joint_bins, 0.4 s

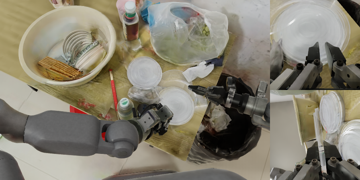R joints -36 6 -43 100 134 -23 -39, 396 -209 120, 48 84 -23, -11 -20 -97, 10. L joints -7 -61 82 -122 -81 20 -40, 318 -132 56, 35 -61 -71, -87 -49 0, 12. Camera 108 23 962, 34 -4 -94, -11 -99 0

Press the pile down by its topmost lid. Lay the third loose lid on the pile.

121 117 123 128 122 130 111 0 127 128 129 128 127 128 128 34
